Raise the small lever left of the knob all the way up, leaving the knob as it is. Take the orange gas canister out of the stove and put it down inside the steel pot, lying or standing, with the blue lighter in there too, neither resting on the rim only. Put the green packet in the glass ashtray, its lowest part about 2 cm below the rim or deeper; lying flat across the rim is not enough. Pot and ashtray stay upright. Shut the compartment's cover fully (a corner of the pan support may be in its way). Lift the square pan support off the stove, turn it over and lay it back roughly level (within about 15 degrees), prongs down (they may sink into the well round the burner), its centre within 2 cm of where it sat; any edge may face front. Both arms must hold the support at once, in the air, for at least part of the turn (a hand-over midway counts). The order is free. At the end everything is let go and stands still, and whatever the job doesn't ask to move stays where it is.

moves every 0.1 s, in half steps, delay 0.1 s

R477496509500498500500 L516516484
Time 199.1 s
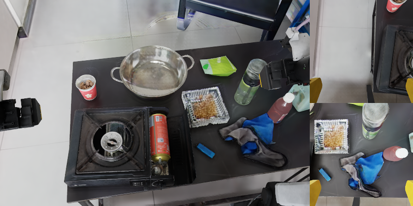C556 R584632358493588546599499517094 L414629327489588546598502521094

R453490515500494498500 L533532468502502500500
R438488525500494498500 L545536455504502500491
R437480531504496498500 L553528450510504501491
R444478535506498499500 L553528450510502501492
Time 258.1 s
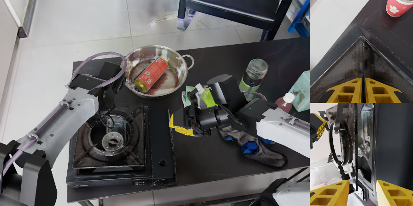C556 R511665340418556507557582505029 L450670354463588531567502574002

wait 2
R490494501499504506506 L502486502500498484498
R482488500499506512506 L505470505500496468498
R478486501498508516508 L507456507501496456498
R479498490492508515506 L515452506502498449498
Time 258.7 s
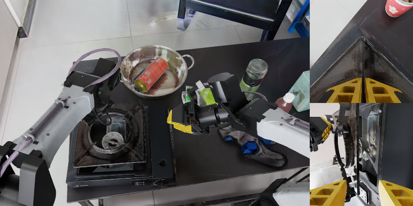C556 R509661342415551511552585506036 L449667355470590531565496576002

R480514486487508514508 L525458503502500445498
R482522484485510512506 L530464503500502444498
R482520486485510512508 L536466502497504442498
R482520488485512510506 L538466502499504440498
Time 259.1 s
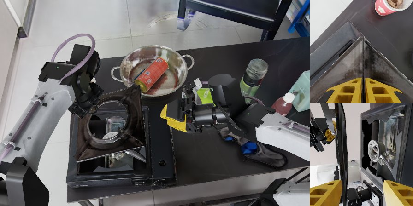C556 R505657342409540514541591505047 L448660357491594533558478578002

R483520492485512510508 L545466503499504440498
R483522494485514510506 L546466501499504438498
R483524496485514512508 L551466502501502437498
R483528496485514510506 L553468502501502436498
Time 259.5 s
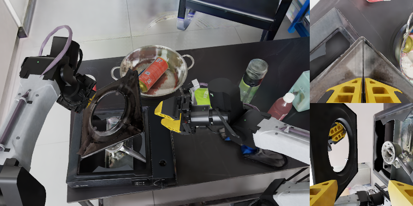C556 R500652342406529516530595503057 L450655358515593534550463579002

R482534498483514508508 L555468504501500436498
R480538500483514508506 L557466503500500434498
R478542503483516508508 L559470501498500432498
R480544504483516506505 L560476497496500432498
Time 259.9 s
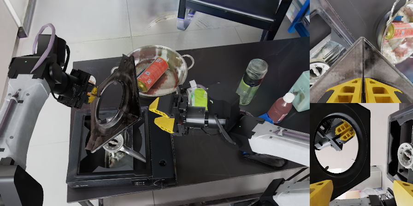C556 R496648341403516520516599500069 L454650361540583539535447577002

R479544507483516506507 L561488491494500430498
R479542508485516508505 L561494487490502431498
R477546509485516506500 L558498483488502433498
R481552510484514504500 L554498484487502437498
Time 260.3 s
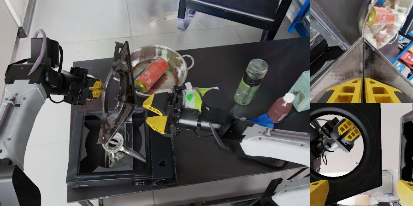C556 R491646342403507523507600498076 L459648364557570543520437575002

R485552510486514502500 L550498480485504443498
R493552509487512495500 L540500477485504457498
R495550505489510495500 L535500476485504461498
R493544505492510499500 L534500480487504461498
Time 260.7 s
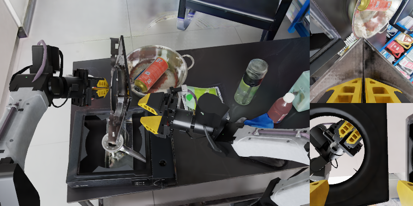C556 R488646343404503527502600495076 L464648365570556544505434575002

R489544505492508499500 L534502480487506459498
R489548505490508499500 L536506480485506459498
R493544505492508497500 L529508476484506466498
R496540502491508495500 L525506475483506474498
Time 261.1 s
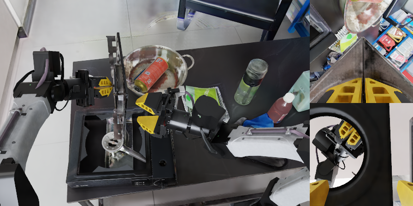C556 R486647344404500529498600494076 L466648366575547546497433574002

R500538502493506495500 L521502473486508480498
R502536502495506495500 L518500478490508483498
R502536502495504495500 L518502478490508485498
R502538502495504493500 L516504478490508487498
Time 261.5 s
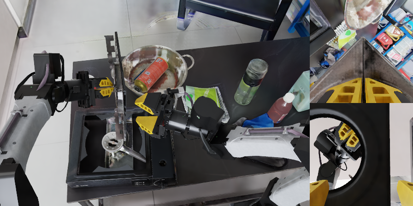C556 R486647344405499530497600493076 L467648365577545545493435576002

R502536500495504493500 L514504482493508489498
R502526498497502494500 L511502487495506493498
R502514498 L507500491497504494498
R502506500 L504500496
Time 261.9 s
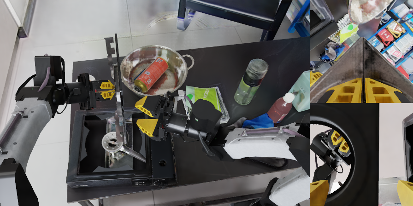C556 R486651344405503531500600491076 L469649363580543542492438578002

hold
hold
hold
hold
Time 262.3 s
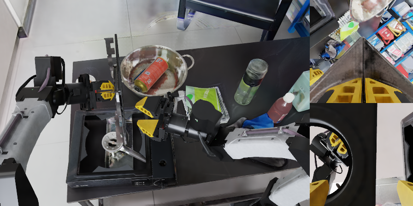C556 R486652344405503531500600491076 L469649362581542541492439579002

R481498506500500500500
R465498512
R459492515498500502500
R458472517
R462466519503502508500
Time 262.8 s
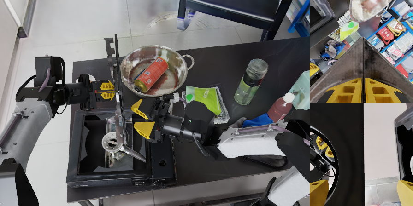C556 R482656345405506531503599489076 L469649362581542541492439579002

R464468516501502506500
R471472513
R475472513
R475474513
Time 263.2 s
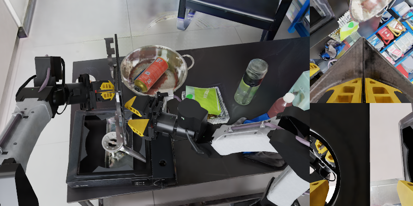C556 R478655346405506531502599489076 L469649362581542541492439579002

R473478511
R473478511
R475476511
R479476510
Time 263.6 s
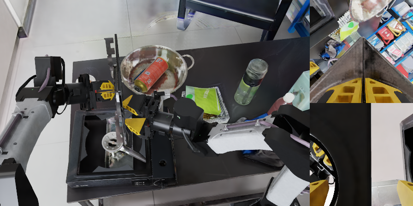C556 R476655347405506531502599489076 L469649362581542541492439578002

R485476508
R487476506501500506460
R489476505501500506460
R490486503498498502460 L502494502
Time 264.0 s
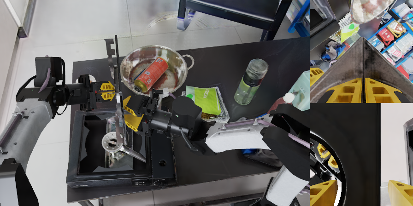C556 R475653348405504532501600490051 L469650363580543541492439579002

R490492501498498500460 L504492500
R492490501498498500460 L504492500
R494492501498498502460 L502492502
R494492501 L504492502
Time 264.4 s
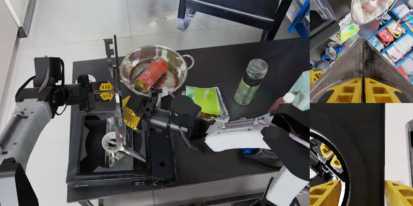C556 R474653348405504532501599490047 L468650363580543542492439579002

R496494500 L504492502
R496494500 L506492499
R498494500 L506492499
R498494500 L506492499
R498494500 L506492499
R498494500 L506492499
R498494500 L506494499
R498494500 L506494499
R498494500 L506494499
R498494500 L506494499
R498494500 L506494499
R498494500 L506494499
R498494500 L506494499502502500526
R498496500 L506494499500502500526
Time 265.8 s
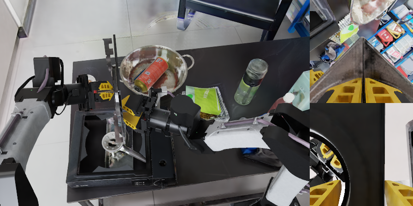C556 R473653349405505531501599489047 L468649363581542542491439579010

R502494500 L504498500500502502517
R504480500506502503490 L493514505498496504500
R504478500506500503490 L489522505496496504500
R504478498506500503490 L489522505496496504500
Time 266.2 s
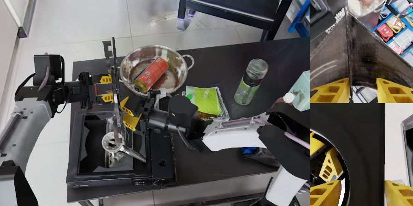C556 R473655349405507531502599486047 L470646362583540540492437578027

R504478498506500503490 L465510494496496504500
R504478500506500503490 L443498480496496504500
R512482497509500489490 L425480475502496504500
R520486496511500473490 L421456477513500505500
R522486497514498462490 L426448472519504504500
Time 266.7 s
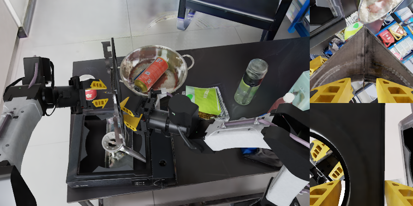C556 R475657347406516531512598485047 L460647357580545539489446584027

R520478502520496463490 L429450474523508505500
R521478506522496463490 L428460472528512515500
R521484506522496461490 L429468474535514524500
R519490508519498459490 L433484480538516536507
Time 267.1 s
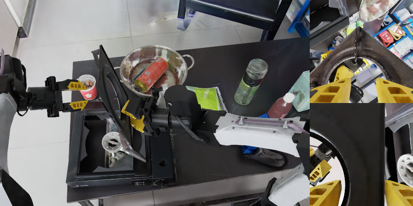C556 R478657345411536528534593489046 L450640351579546540492443582027

R517492510520498461490 L437498481537516542507
R518494512520498461490 L442508483534516546507
R515496508519498459490 L441510481532516549505
R513500507519498458490 L443508476532514549506
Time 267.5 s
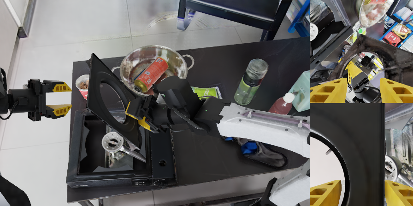C556 R482659345422556528557582495046 L441637346573553542508431572036

R509506509519498458490 L445504474532514551500
R507520511517498454490 L446498470532514551506
R506538513514500450490 L448498468530514551500
R506546513512500448490 L446500468528514551506
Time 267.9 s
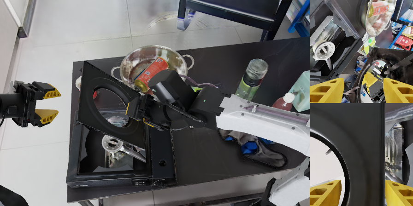C556 R485657344438573530577564503046 L433637342561563548531425558045

R506544513512500448490 L448502468526512549500
R504540514512500450490 L448504468524512550506
R501540512514502450490 L448508466522512548500
R499542510514502450490 L448514466521512546506
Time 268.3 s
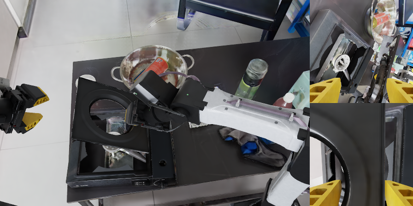C556 R486662343459585532591541508046 L426634337548568555552427545052

R499544512512502450490 L450518468519512544500
R500538514512504462490 L463518476512510533500
R502536516510504469490 L469518479509510529500
R504534514509506471490 L470518481509508525500
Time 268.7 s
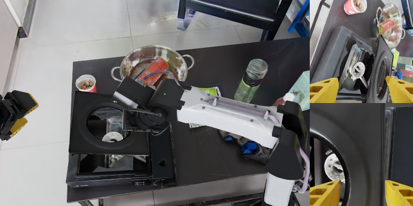C556 R486665342476590536597521512046 L420634333538570560567434535056

R501534512509504471490 L470518481507506523500
R501538510507504471490 L474516483507506521500
R503536510505504475490 L481516488504506516500
R503536508507504473490 L487518491501504510500
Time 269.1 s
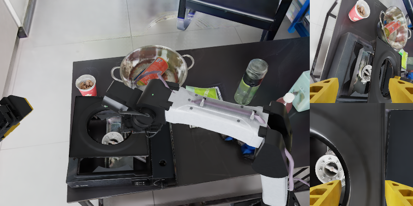C556 R486667342485592538599510513046 L417633331532571563574440530056

R501536508508504469490 L489518493
R499540506510504465490 L491518495
R499540508509504471490 L491518495
R503536512508506479490 L493518495
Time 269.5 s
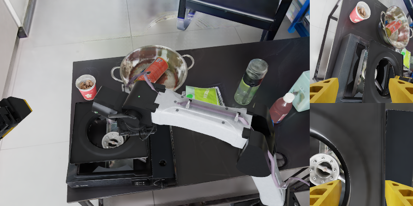C556 R485669341496592539599497515046 L417634331531571564576441528056

R508528513506508485490 L493514495
R510522513505508489490 L496508496
R509524511503508490490
R509528509503508490490
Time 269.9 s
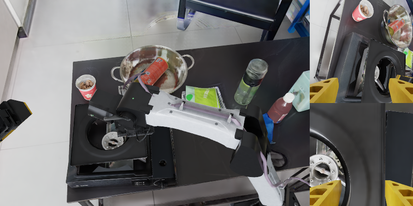C556 R485669342498591541599495515046 L416636330531572563576442529056

R507526507503508492490
R507516505501506494490
R506508503
R504502502
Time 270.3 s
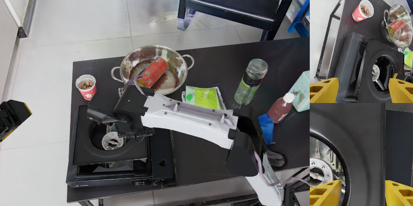C556 R486672343503591541599491512046 L416636330531572563576442529056

hold
hold
hold
R500524500
R500548498
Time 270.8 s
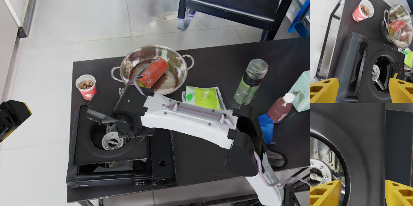C556 R485672343503591542599492511046 L416636330531572563576442529056

R504556496
R515550492497500494490
R509536495
R507530495
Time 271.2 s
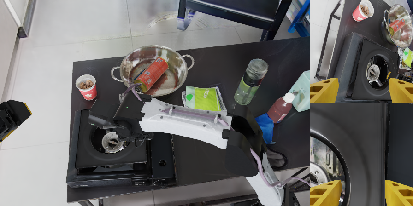C556 R485679343503591542599491511046 L416636330531572563576442529056

R509528495
R509530495
R509526491
R509524491494498499490
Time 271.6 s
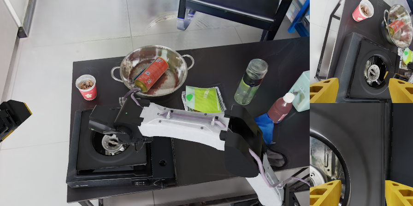C556 R485682343504589545599491511046 L416636330531572563576442529056

R509522493492498499515
R509520493492498499514
R509518493492498499512
R513518492492498497500
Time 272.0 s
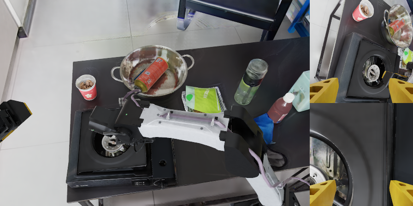C556 R484683343503589545599492511059 L416636330531572563576442529056

R511512493494498497500
R505504495
R503478490
R504456481
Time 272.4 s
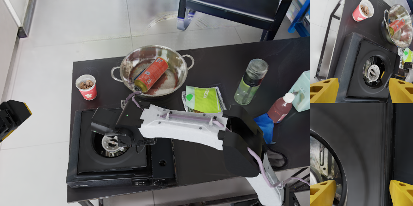C556 R486685342504591542599491511059 L416636330531572563576442529056

R522418481500498502509
R537382486503498506509
R555356488503498508512
R552348494506498513509
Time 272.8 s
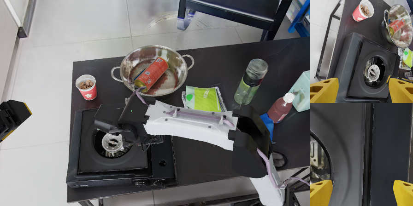C556 R493677339508591540598486511070 L416636330531572563576442529056

R554358496506498513513
R561368501505498509509
R536412502503498506500
R510448503503498506500
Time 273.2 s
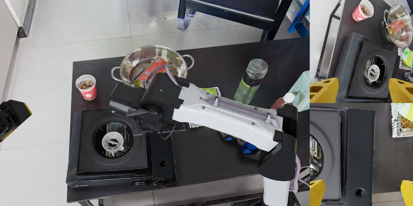C556 R504653338504591541599491511084 L416636330531572563576442529056

R496480502
R496492500
R496492502
R496492502
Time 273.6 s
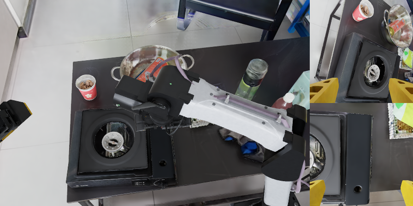C556 R504651338503591541599492511084 L416636330531572563576442529056

R496494502
hold
R498504502
R498506502
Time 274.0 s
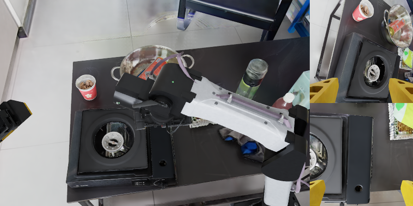C556 R504650338502591542599493512084 L416636330531572563576442529056

R498506500
R498506500
hold
hold
